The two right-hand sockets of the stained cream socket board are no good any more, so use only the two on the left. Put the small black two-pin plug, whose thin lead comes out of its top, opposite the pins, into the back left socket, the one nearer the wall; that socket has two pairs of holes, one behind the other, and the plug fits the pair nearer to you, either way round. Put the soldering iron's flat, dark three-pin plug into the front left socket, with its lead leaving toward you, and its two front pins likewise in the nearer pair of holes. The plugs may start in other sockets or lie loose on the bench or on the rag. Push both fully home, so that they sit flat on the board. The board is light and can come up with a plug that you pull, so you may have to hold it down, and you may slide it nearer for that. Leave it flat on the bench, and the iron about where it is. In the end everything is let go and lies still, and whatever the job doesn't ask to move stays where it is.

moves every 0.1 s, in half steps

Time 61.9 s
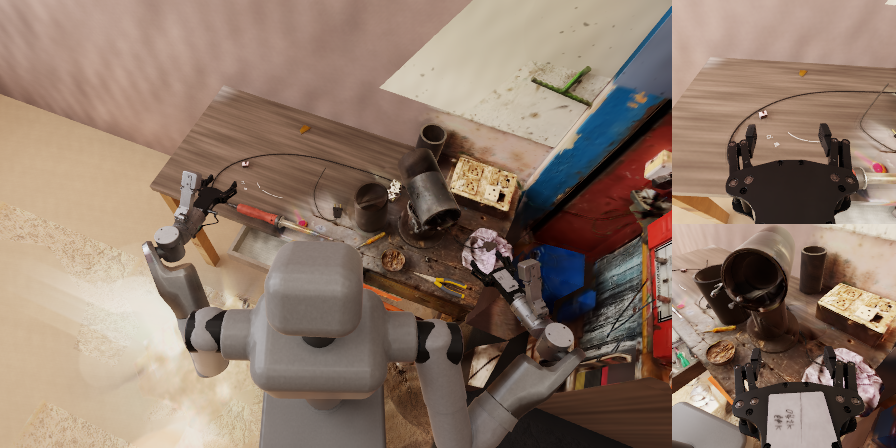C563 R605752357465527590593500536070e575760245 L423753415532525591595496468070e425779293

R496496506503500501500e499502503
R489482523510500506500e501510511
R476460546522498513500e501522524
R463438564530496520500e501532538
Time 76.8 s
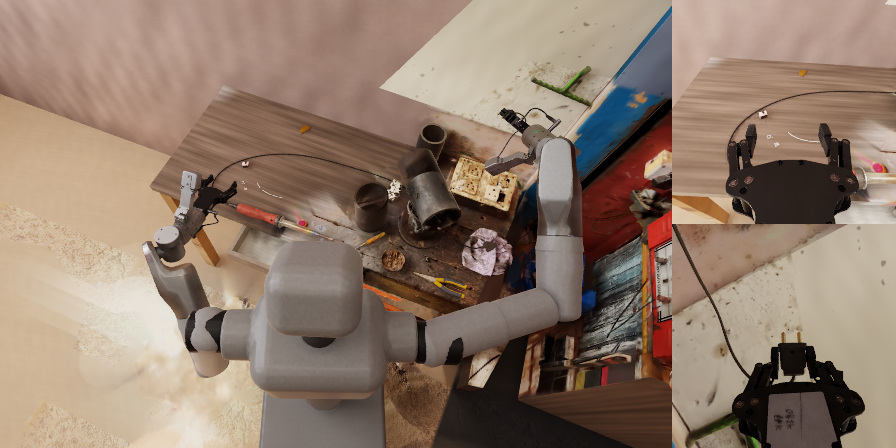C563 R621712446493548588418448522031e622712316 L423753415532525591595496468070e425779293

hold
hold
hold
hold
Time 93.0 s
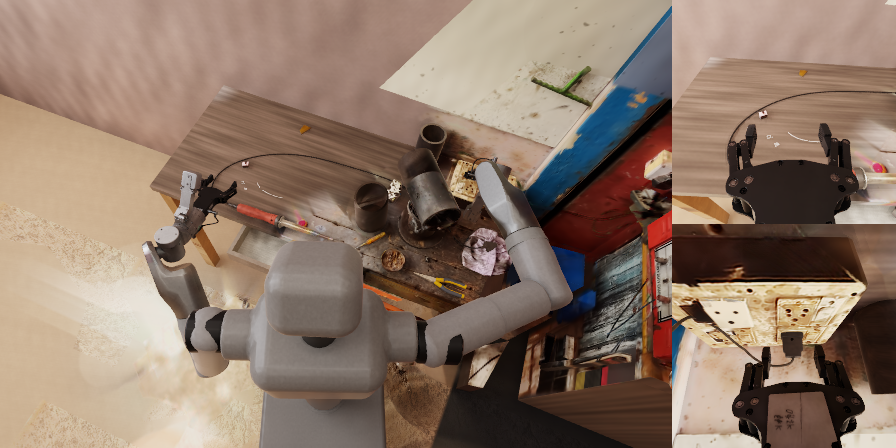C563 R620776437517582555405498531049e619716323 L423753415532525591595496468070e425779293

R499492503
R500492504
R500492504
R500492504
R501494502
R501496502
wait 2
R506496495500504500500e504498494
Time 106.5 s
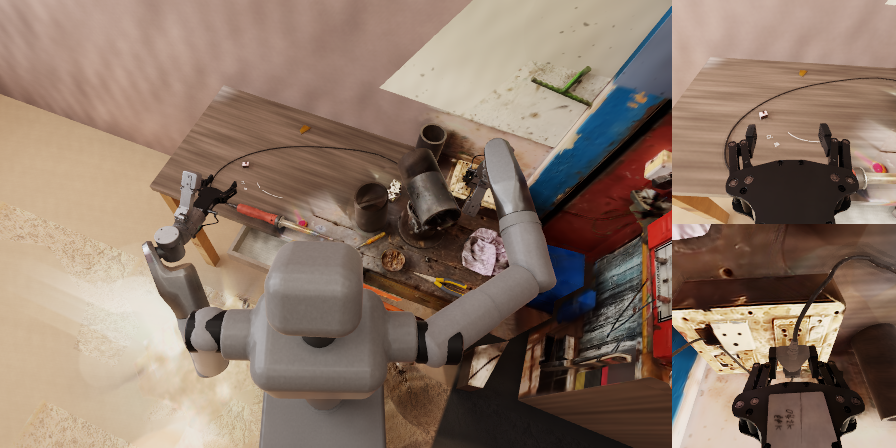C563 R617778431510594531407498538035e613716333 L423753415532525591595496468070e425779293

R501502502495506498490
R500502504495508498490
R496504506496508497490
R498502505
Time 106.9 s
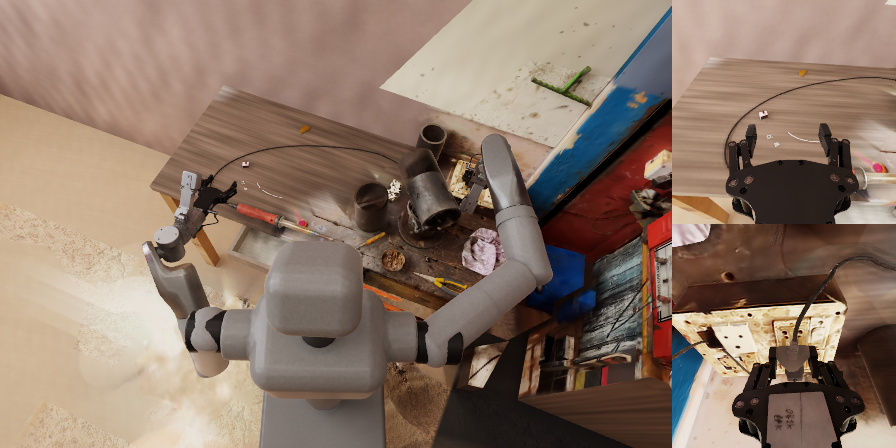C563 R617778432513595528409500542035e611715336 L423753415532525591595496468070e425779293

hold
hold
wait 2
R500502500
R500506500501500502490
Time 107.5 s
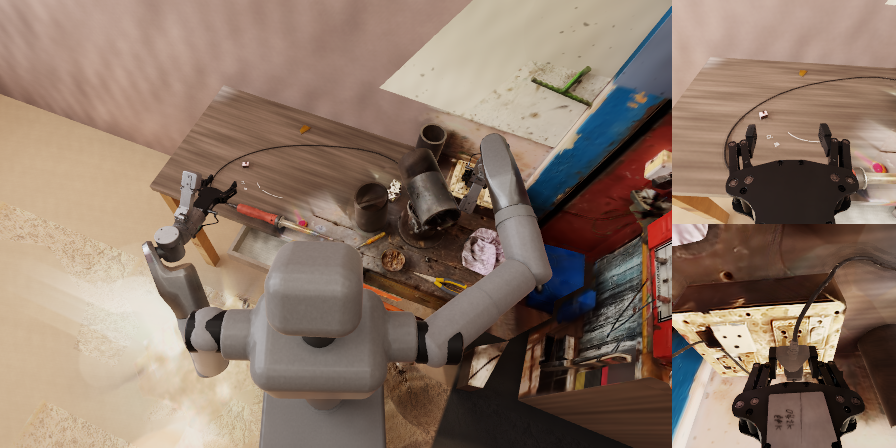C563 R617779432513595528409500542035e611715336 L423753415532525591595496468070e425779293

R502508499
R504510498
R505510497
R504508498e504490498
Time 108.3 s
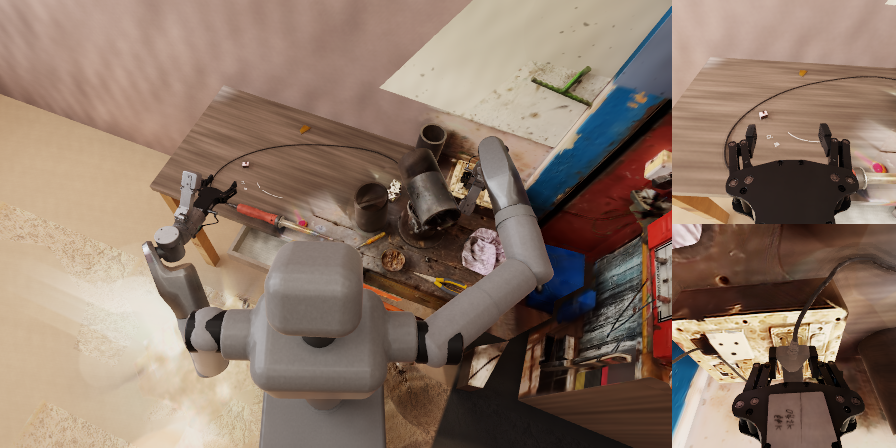C563 R617781432512595528409499542035e611714336 L423753415532525591595496468070e425779293

R502504499
R502502499
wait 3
R501506497
R501508497
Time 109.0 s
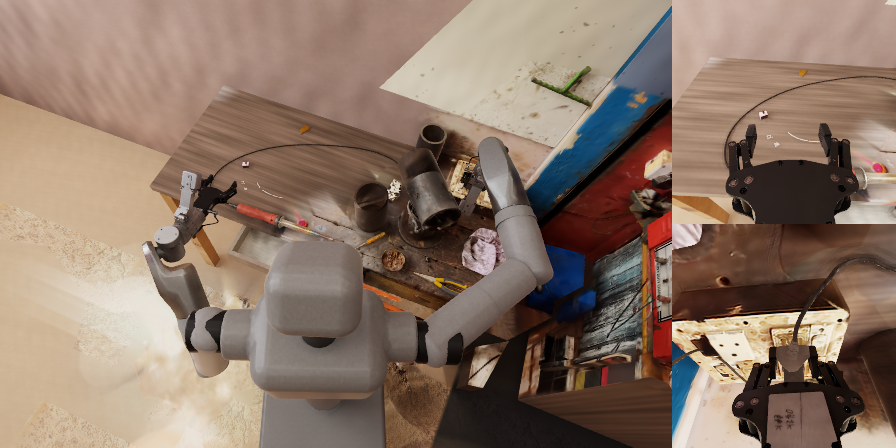C563 R617782432513595528409500542035e611714336 L423753415532525591595496468070e425779293

R501510497500498500490
R500512496
R499510494
R499510494
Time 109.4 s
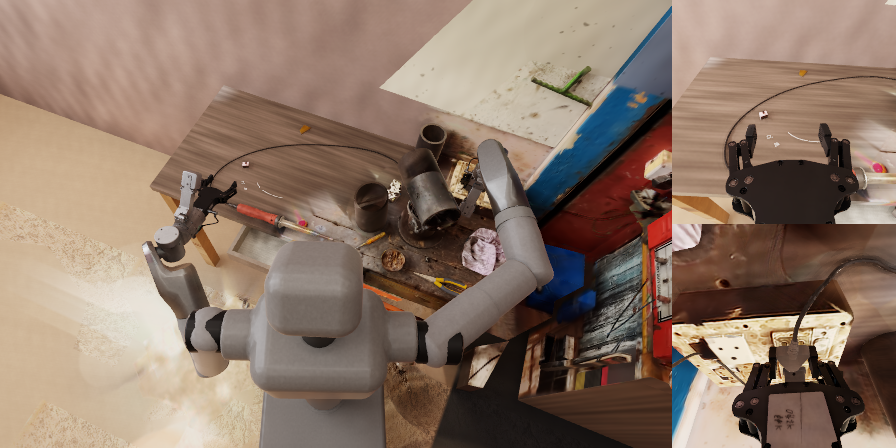C563 R617784432513595528409500542035e611714336 L423753415532525591595496468070e425779293

R497510495
R498508496e502490499
R499510494e502488499
R499512494
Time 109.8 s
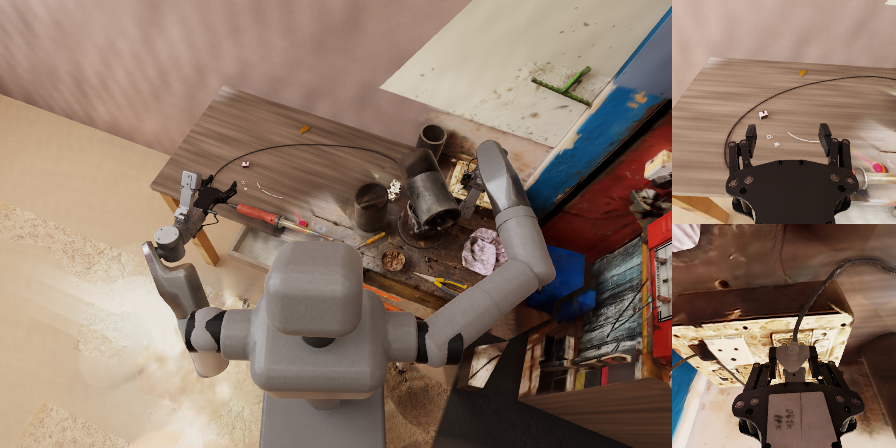C563 R617784432513595529409499542035e612713335 L423753415532525591595496468070e425779293

R498514492
R498518492
R498520492
R498518492
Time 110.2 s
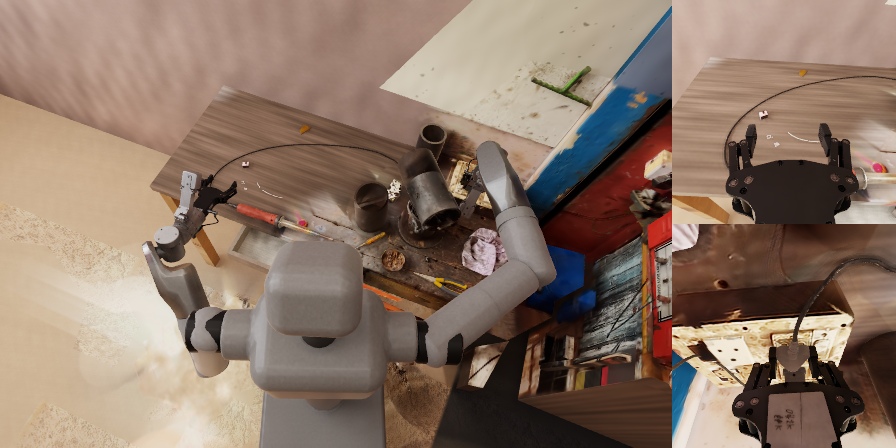C563 R617784432513595530409499542035e612713335 L423753415532525591595496468070e425779293

R498518492
R498518492
R498518492
R498518492
R498518492
R498518492
R498518492
R498518492
R498518492
R498518492
R498518492
R498518492
R497520490
R496524488
R498524487
R497524486
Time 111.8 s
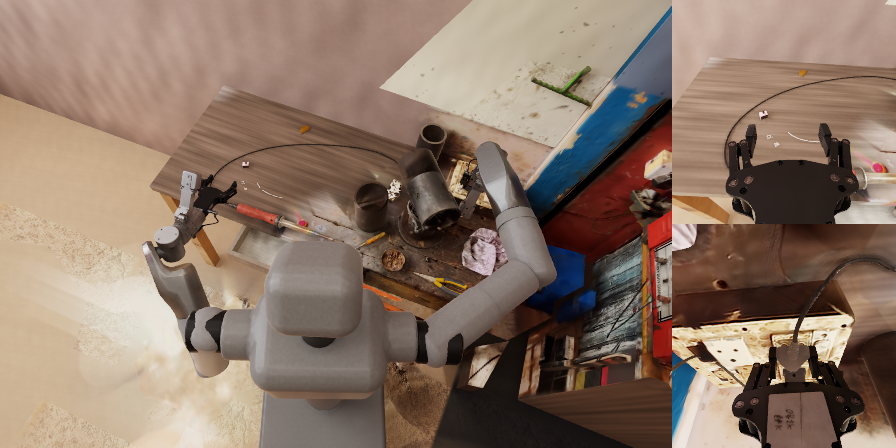C563 R617784432513594530409499542035e612713335 L423753415532525591595496468070e425779293

R497526486
R497526486
R497526486
R497524486
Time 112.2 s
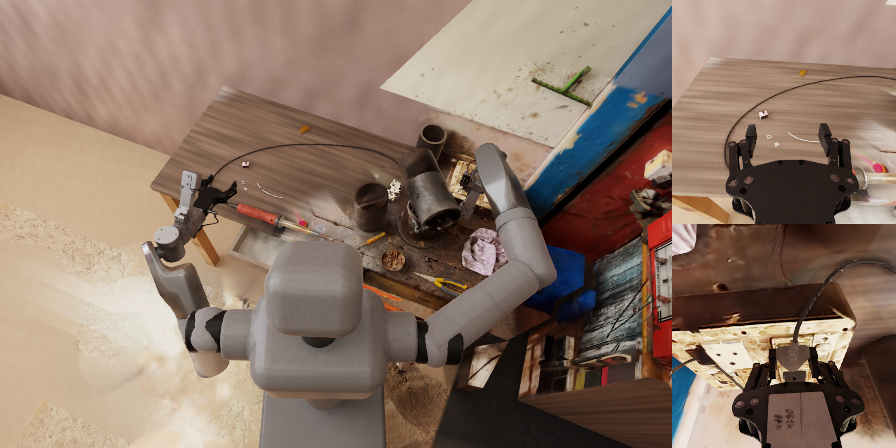C563 R617785432513595530409499542035e612713335 L423753415532525591595496468070e425779293

R496518488
R496518488
R496518488
R497518490
R497518490
R496518488
R496518488
R497518490
R497518490
R496518488
R499510494
R501502497
R501502497496498500514
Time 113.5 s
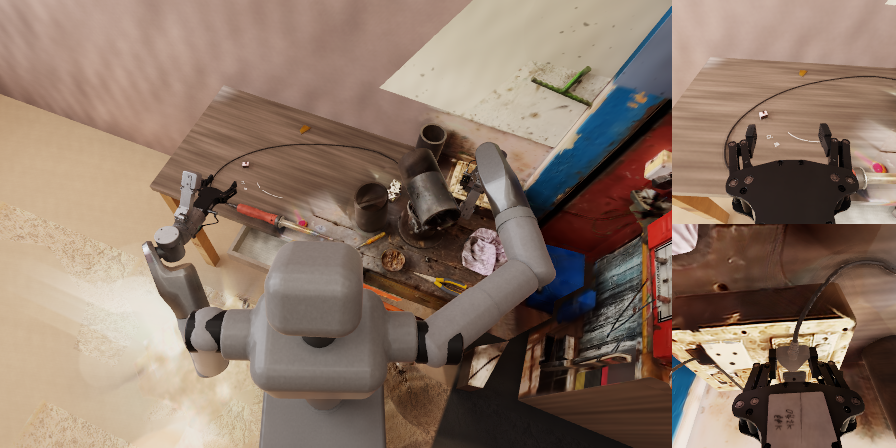C563 R617785432513595529409499542035e612713335 L423753415532525591595496468070e425779293

R501502497497500499508
R501492497499500498516
R501484497500500500510
R501474497500500500507
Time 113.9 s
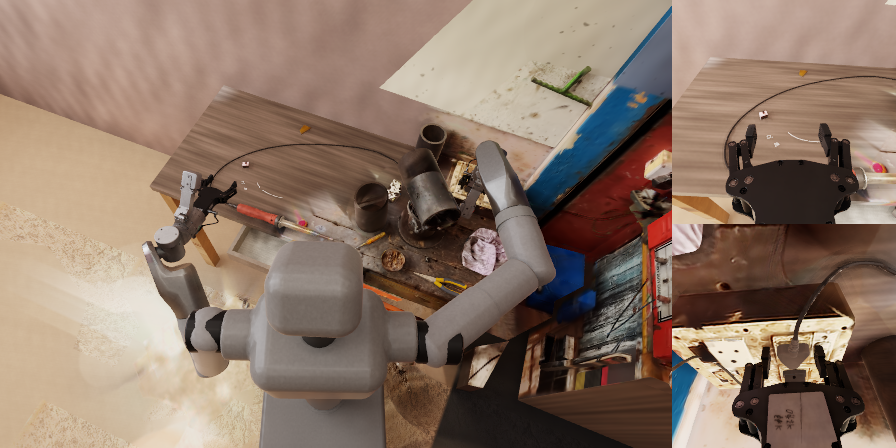C563 R617784431513595528409500542050e611712335 L423753415532525591595496468070e425779293

R505470497
R504466498
R502478499e503478496
R506478499e503478496
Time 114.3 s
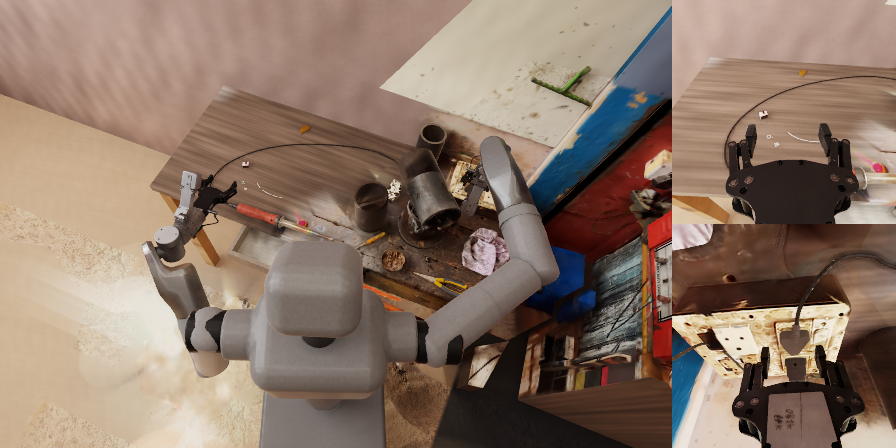C563 R618779431513595528409500542051e612710335 L423753415532525591595496468070e425779293

R515476495
R515470495
R517472494
R514476497
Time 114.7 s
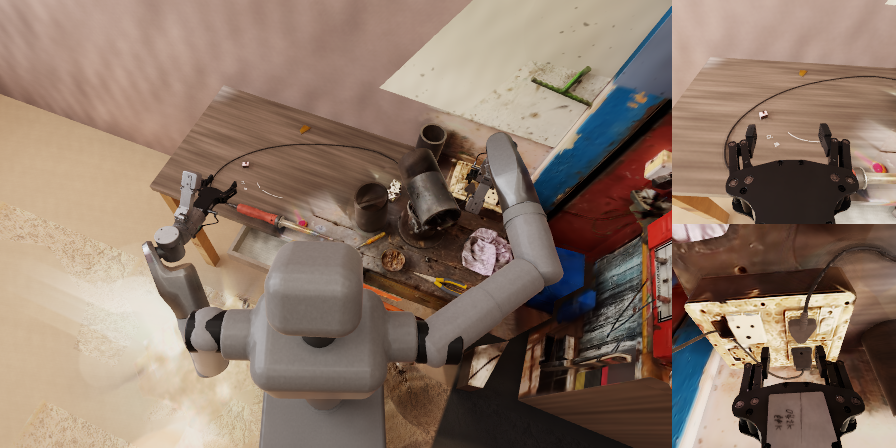C563 R620774430513595528409501542051e613708334 L423753415532525591595496468070e425779293

R511486499
R504494500
hold
hold
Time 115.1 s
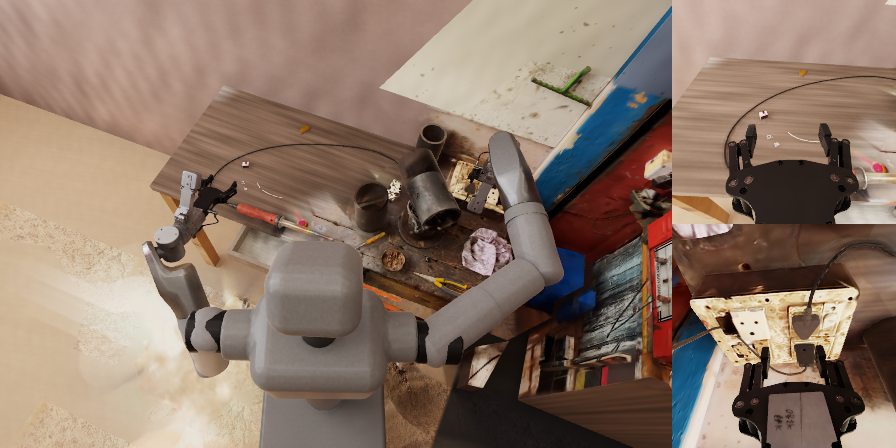C563 R621773430514595528409501542051e613707334 L423753415532525591595496468070e425779293

hold
hold
hold
hold
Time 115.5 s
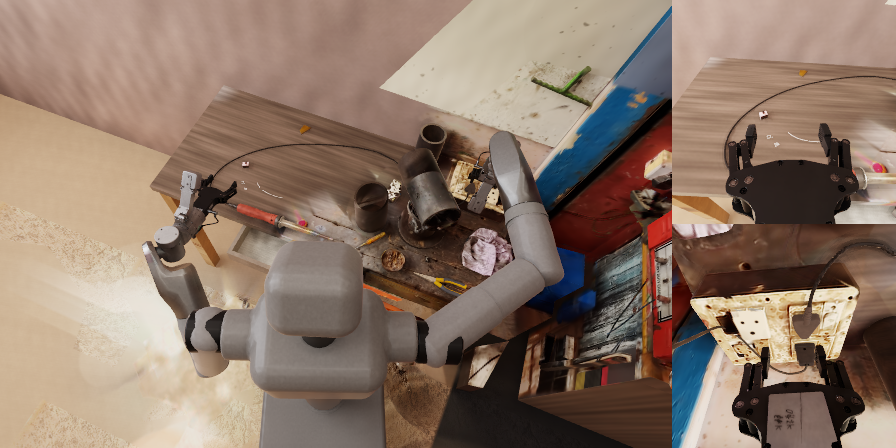C563 R621773430513595528409501542051e613707334 L423753415532525591595496468070e425779293

hold
hold
hold
hold
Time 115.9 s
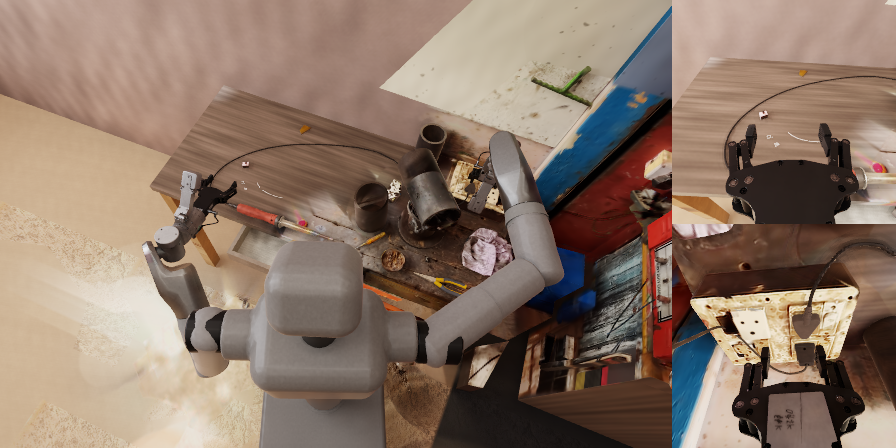C563 R621773430513595528409501542051e613707334 L423753415532525591595496468070e425779293

hold
hold
hold
hold
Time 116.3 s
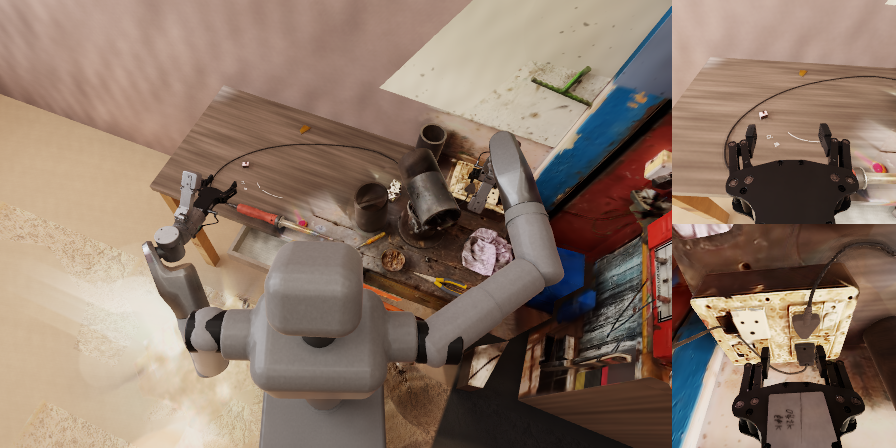C563 R621773430513595528409501542051e613707334 L423753415532525591595496468070e425779293

done
